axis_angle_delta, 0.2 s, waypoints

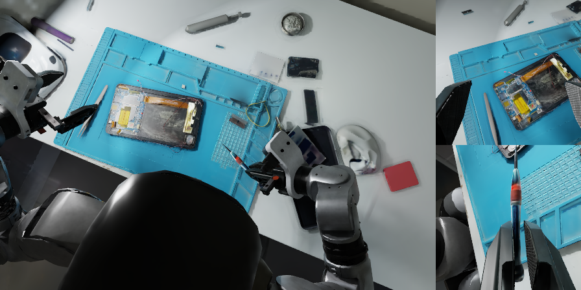R 167 -49 75, -7 74 -67, 86 -30 -42, 9. L 166 280 185, 76 -31 -57, -34 -94 5, 82. Camera 94 -8 709, 15 6 -99, 38 -92 0

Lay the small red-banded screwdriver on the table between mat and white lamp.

right position: 1.3 3.7 0.6; rotation: 0.57 0.72 0.38 7.0; gripper: 0.0
